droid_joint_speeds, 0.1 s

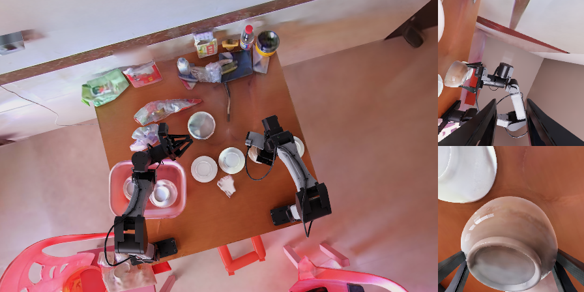R joints 4 98 64 -57 -12 -52, 289 -251 65, -2 20 -98, 84 -53 -13, 94. L joints -17 110 58 55 64 -113, 393 31 230, 16 -99 2, 34 8 94, 38. Camera 255 -58 1461, 7 -1 -100, -27 -96 -1

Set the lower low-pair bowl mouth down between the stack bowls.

[0.01, 0.05, -0.08, 0.13, 0.01, 0.02, 0.44, 0.00, 0.00, 0.00, 0.00, 0.00, 0.00, 0.61]
